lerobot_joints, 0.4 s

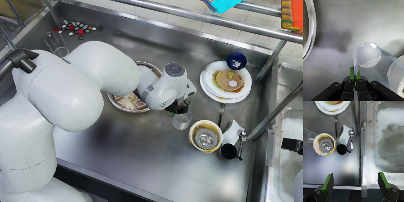R joints 0 -63 -7 -161 0 123 -6, 343 -329 395, 45 6 -89, 4 -100 -4, 88. L joints -5 22 -19 -128 14 153 -34, 521 61 74, 10 -5 -99, 0 -100 5, 4. Camera 1 -10 974, 51 18 -84, 33 -94 0
{"right_j1.pos": -0.3, "right_j2.pos": -63.4, "right_j3.pos": -6.7, "right_j4.pos": -160.6, "right_j5.pos": -0.5, "right_j6.pos": 123.2, "right_j7.pos": -5.6, "right_grip.pos": 100, "left_j1.pos": -4.8, "left_j2.pos": 21.7, "left_j3.pos": -19.2, "left_j4.pos": -127.7, "left_j5.pos": 14.4, "left_j6.pos": 153.5, "left_j7.pos": -34.3, "left_grip.pos": 5}

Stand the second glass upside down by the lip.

{"right_j1.pos": 7.6, "right_j2.pos": -60.5, "right_j3.pos": -7.1, "right_j4.pos": -160.4, "right_j5.pos": 9.0, "right_j6.pos": 120.4, "right_j7.pos": -3.8, "right_grip.pos": 100, "left_j1.pos": -2.4, "left_j2.pos": 12.8, "left_j3.pos": -22.3, "left_j4.pos": -129.9, "left_j5.pos": 8.1, "left_j6.pos": 147.3, "left_j7.pos": -29.9, "left_grip.pos": 0}
